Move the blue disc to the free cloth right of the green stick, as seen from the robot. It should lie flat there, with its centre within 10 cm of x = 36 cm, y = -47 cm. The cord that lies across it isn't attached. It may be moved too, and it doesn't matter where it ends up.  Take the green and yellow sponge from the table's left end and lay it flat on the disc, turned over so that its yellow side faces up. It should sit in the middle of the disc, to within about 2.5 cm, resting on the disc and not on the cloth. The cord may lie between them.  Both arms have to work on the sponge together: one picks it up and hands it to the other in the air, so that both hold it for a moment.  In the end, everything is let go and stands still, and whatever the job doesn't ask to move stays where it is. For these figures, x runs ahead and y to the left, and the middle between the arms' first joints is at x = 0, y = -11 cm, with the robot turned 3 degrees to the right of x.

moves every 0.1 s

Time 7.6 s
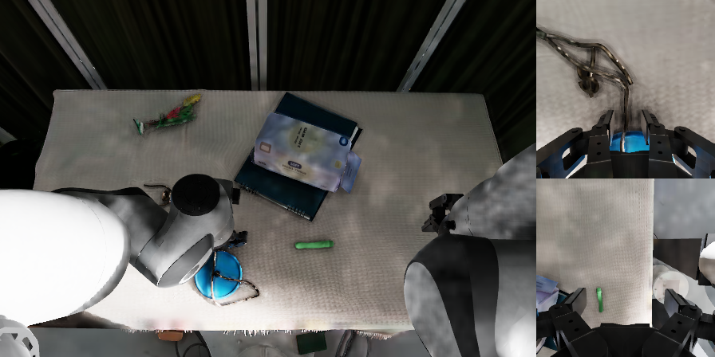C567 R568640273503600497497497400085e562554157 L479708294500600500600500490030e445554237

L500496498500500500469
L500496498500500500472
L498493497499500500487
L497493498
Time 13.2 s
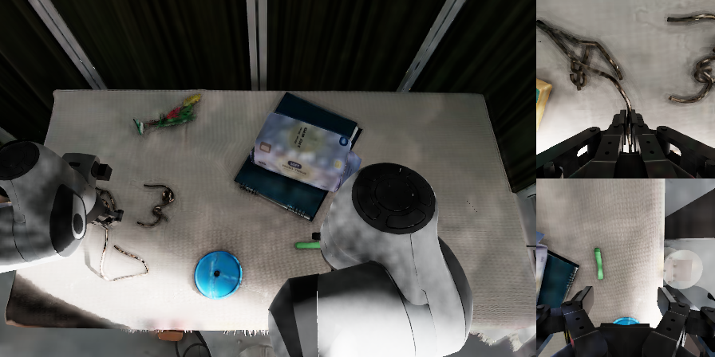C567 R534655274503600500495501400070e561550166 L416703304502600499599498490005e430552233

R450529503498503502500 L494502505501500502530
R449528503497503502500 L494502504501500502530
R448527504497503502500 L494502503501500502529
R447528505497503502500 L494496503501500502516
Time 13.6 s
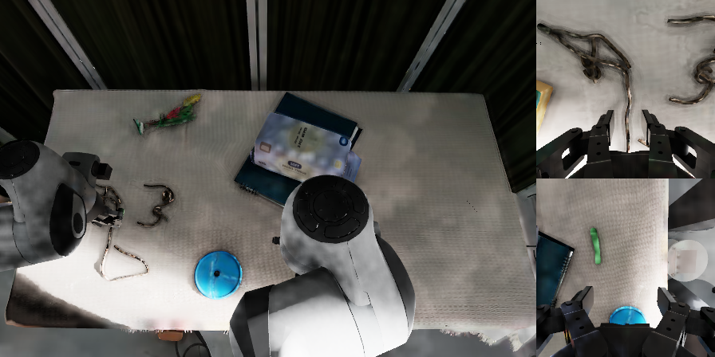C567 R520663275503600501493502400070e559548175 L415703304501600500599498489033e430552233

R446529505497503502500 L494490503
R446529504497502502500 L495485502501501502500
R446529504497502502500 L491474501500503502540
R446529504497502502500 L488464499500505501540
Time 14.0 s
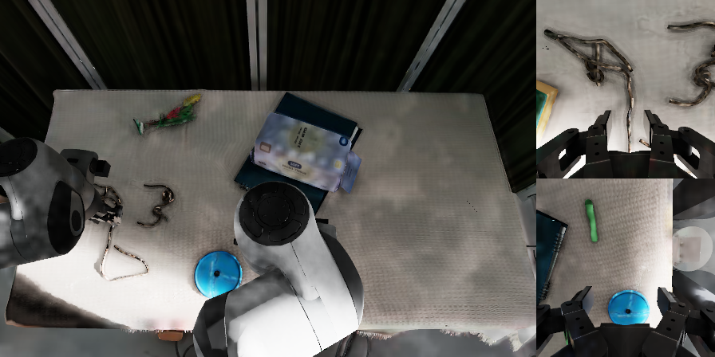C567 R506669276501600501492501400070e555546186 L415700305501600500599499489043e430552231

R447529504497502501500 L485457498499507501540
R448530505498502500500 L474460497500510501536
R448530505498502500500 L465468497500512500523
R448531505498502501500 L459477496500514500510
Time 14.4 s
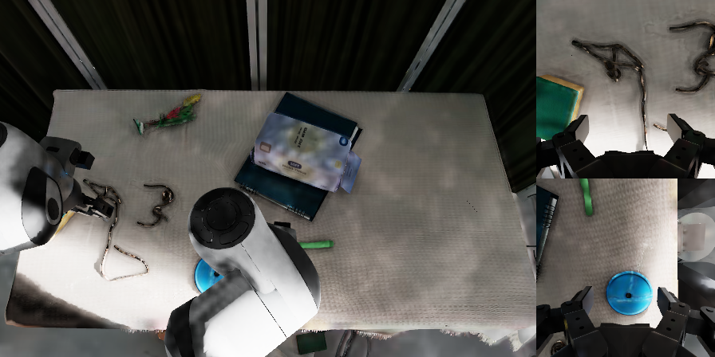C567 R494674276501600502491502400070e552546196 L409691306499600500598501481085e432549224

R448531504497502501500 L455486496499514499500
R448531504497502501500 L454492497499514499500
R447531504497502501500 L454495498499514499500
R448534504498502501500 L454497500499514499500
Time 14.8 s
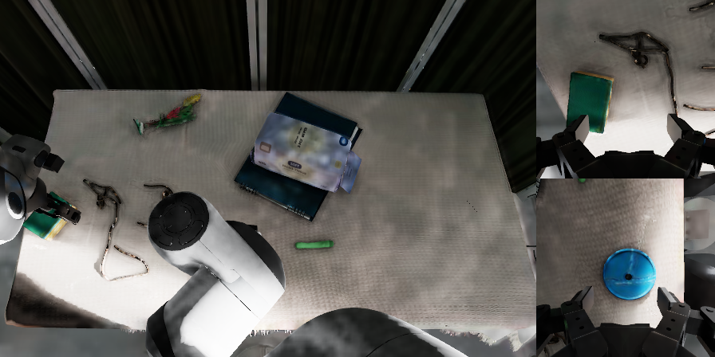C567 R480681277501600502489502401070e548549212 L394686305499600501594501465085e430549222

R449537504498502501500 L454500502499514499500
R452539503498502501500 L454502503499514498500
R460542504498502501500 L460510503498513498500
R469542505 L468516503498512498500
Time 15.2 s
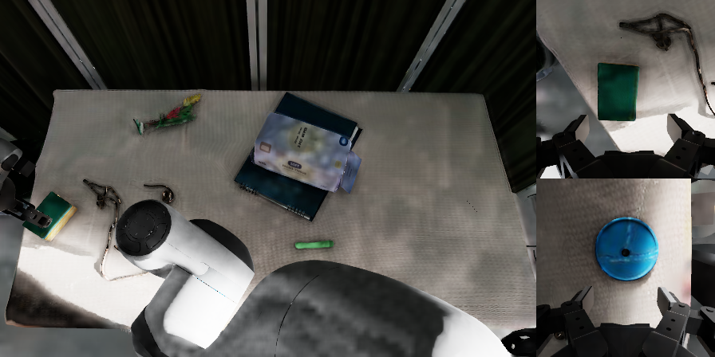C567 R468690277500600502488502401070e544555224 L381686304499600501588501453085e426550224

R477539505 L476519503498510498500
R483534504 L483519504499508499500
R486528504 L485517505500507499500
R488521504 L488512505500505500500
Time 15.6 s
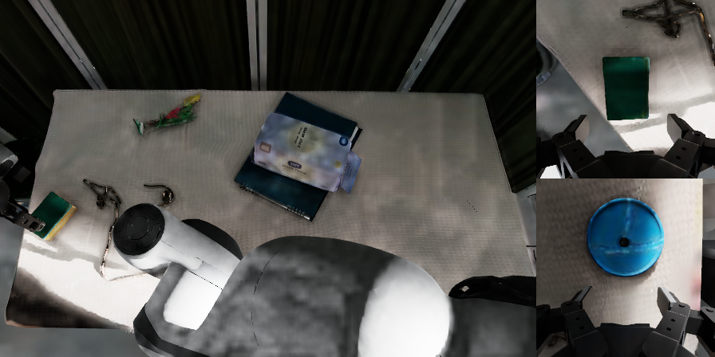C567 R464698278500600500488500401070e540559232 L377691304500600499584499447085e422552229

R490518503 L490510504501504500500
R492517503 L492510504501503500500
R493517503 L493511503501503500500
R493519502 L494512503
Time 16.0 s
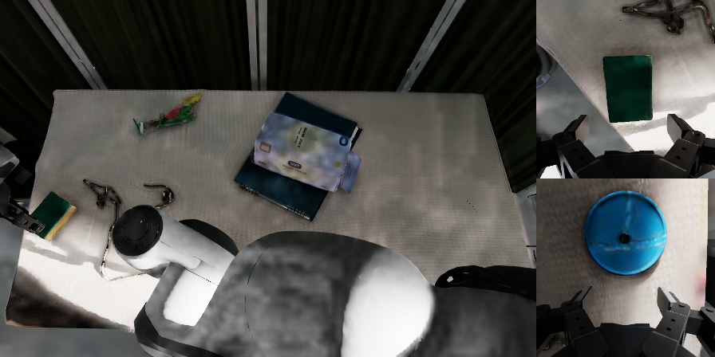C567 R463700278500600500488500401070e538561234 L376693305500600499583499445085e421553230

R493519502 L494512503
R493519502 L494512503501502500500
R493516502 L494509503
R494513503 L494506503
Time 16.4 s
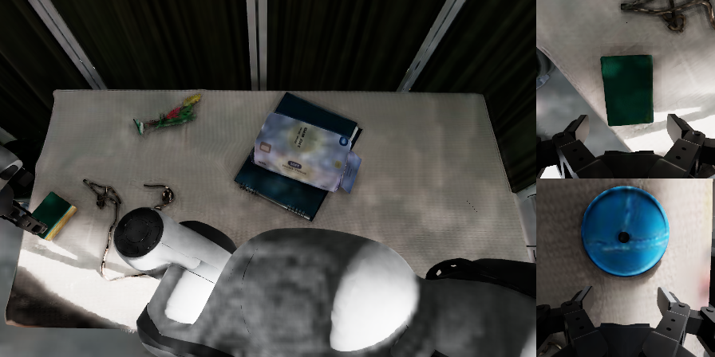C567 R462703278500600500488500401070e538562235 L376695304500600499583499444085e420554232

R494511503 L494504503
R495510503 L494503504
R495509502 L494503503
R495509502 L496503502
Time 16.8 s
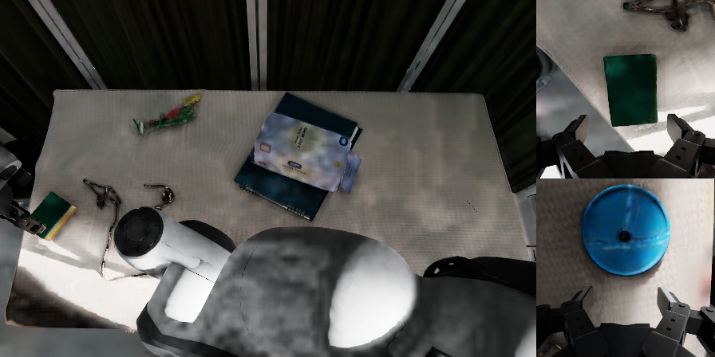C567 R462703278500600500488500401070e537563236 L375695305500600499582500443085e420554232

R495509502 L498502501
R495509502 L499502501
R496509502
R496510502
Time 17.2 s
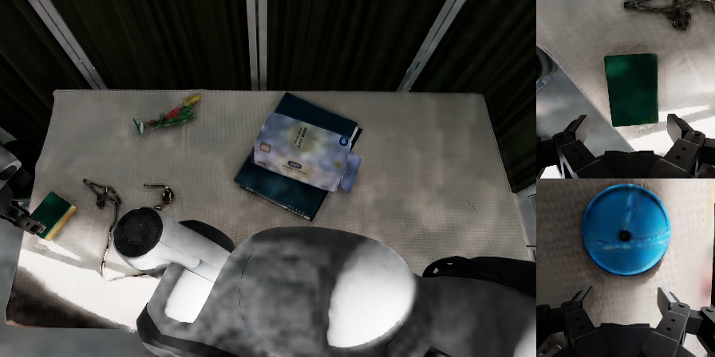C567 R462703278500600500488500401070e537563236 L375696305500600499582499443085e419554233

R496509501
R496508501
R496507502
R497506502
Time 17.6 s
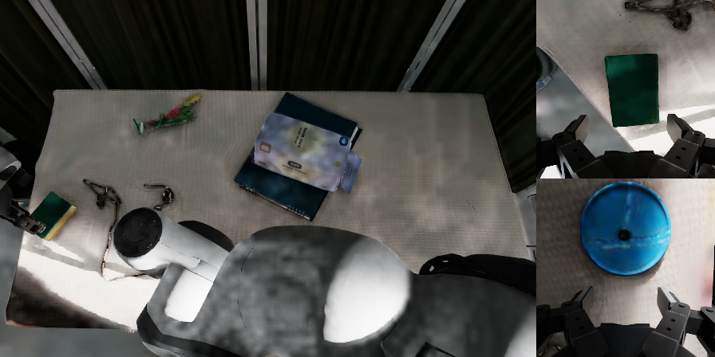C567 R462704278500600500488500401070e537563236 L374696305500600500582500443085e419554233

R497506502
R497506501
R497506501
R497506501
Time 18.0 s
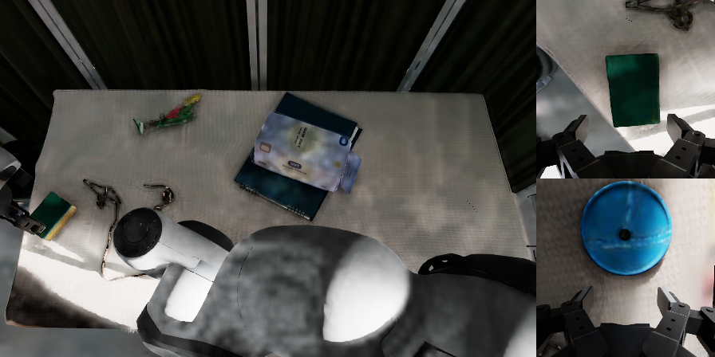C567 R462704278500600500487500401070e537564236 L374696305500600500582500443085e419555233

R497505501
R498504501
R499502501
hold
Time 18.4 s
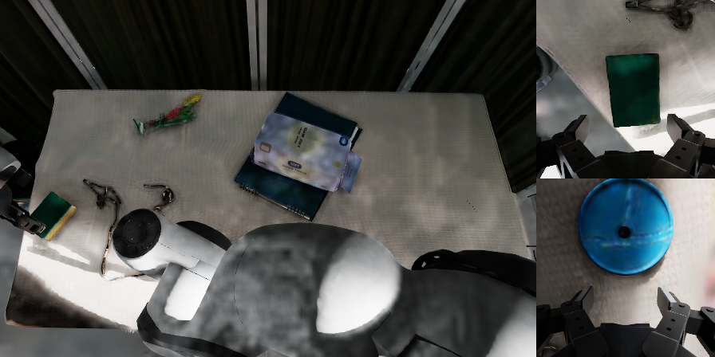C567 R461705278500600500487500401070e536564237 L374696305500600500582500443085e419555233

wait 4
R501502500
R502505500
R503506499
R503509498
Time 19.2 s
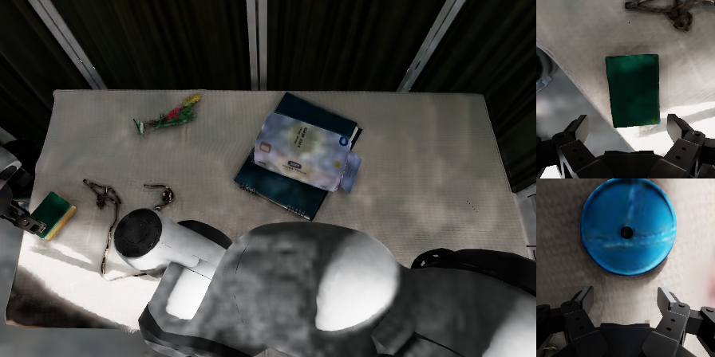C567 R461706279500600501487501401070e536565238 L374696305500600500582500443085e419555233

R503511498
R502509497
R502509497
R502508498
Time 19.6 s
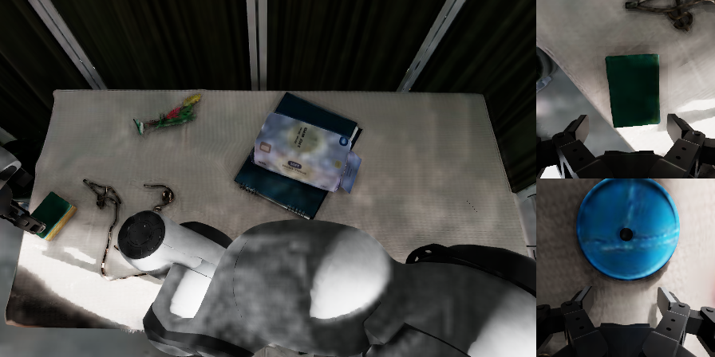C567 R462709279500600500487500401070e535566239 L374696305500600500582500443085e419555233

R502508498
R501508498
R501509498
R501509498
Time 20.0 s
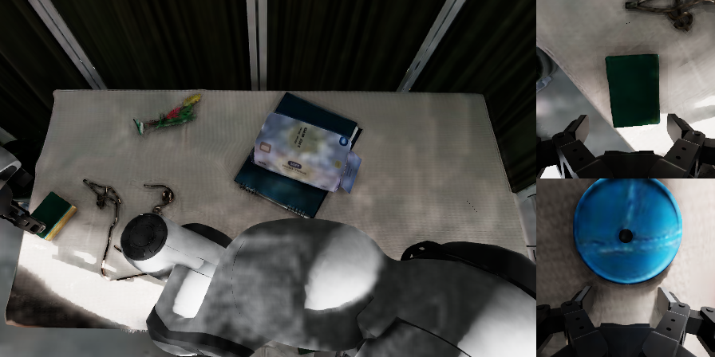C567 R462711278500600500487500401070e534567239 L374696305500600500582500443085e419555233

R500509499
R500509499
R500500500
hold
R500499500
R501498499
R501498499
R502497499
R502496498
R503495498
R503494497
R503494497
R504493497
R504493496
R504493496
R504493496
R512489494 L504508499500497500500
R520484493 L508516498500495500500
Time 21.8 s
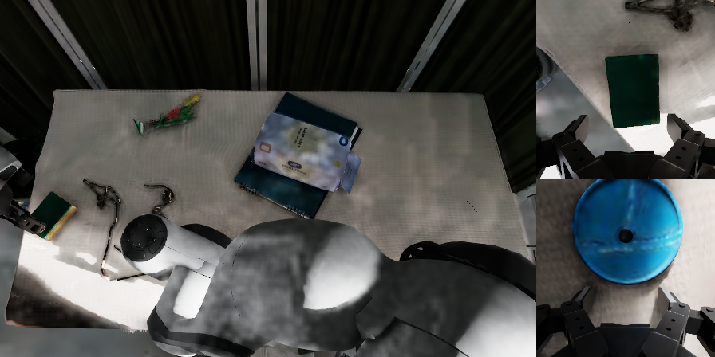C567 R462711278500600501487501401070e535566239 L375696305500600500582499443085e419555234

R534484490499499500500 L508525497500494500500
R546486486 L507532498500494500500
R555489484498497501500 L504533499500496501500
R559491482499497501500 L501532500500497501500
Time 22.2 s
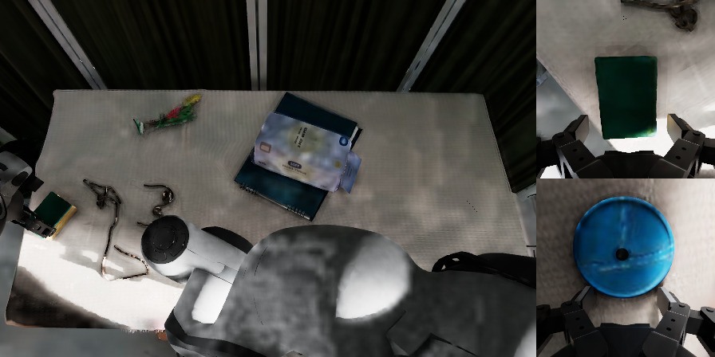C567 R472709277500600501488501401070e539563236 L377703304501600499584499446085e417557237

R549492483499497501500 L500525501
R548493483499497500500 L499516501
R548493482499496500500 L498508502
R540493485499497500500 L498502504
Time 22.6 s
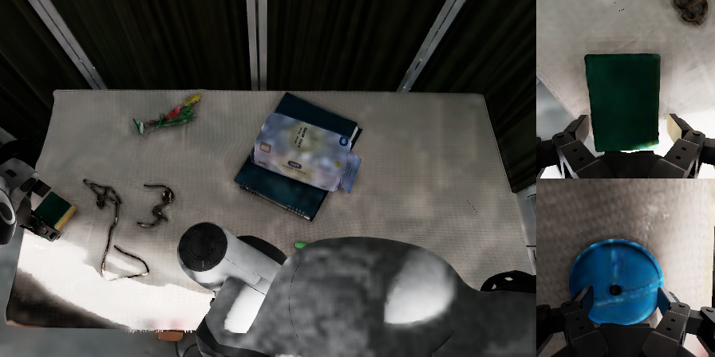C567 R483709275500600500489500401070e543559233 L377708304501600499584499446085e416559240

R545494485499497500500 L498500504501498501460
R548493486500497500500 L498501504500499501460
R542494487500497500500 L499501502500499501460
R544494487500496500500 L499501502500499501460
